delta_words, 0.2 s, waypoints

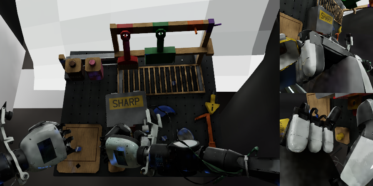R -51 794 234, -1 99 16, 99 -1 10, 33, tips 51 107 74, 54 50 79, 28 80 14, 41 79 -2, 54 79 -14. L -254 700 184, -1 100 0, 89 1 45, 46, tips 38 -110 75, 38 -37 78, 23 -73 15, 37 -72 0, 53 -72 -12. Camera 851, -2 90 43, 100 2 0

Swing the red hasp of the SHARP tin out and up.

R right 1 down 19 away 1 tipnear 6 tipright 1 close 3t500500500i500500500 L right 0 tipaway 0 close 46t500500500i500500500
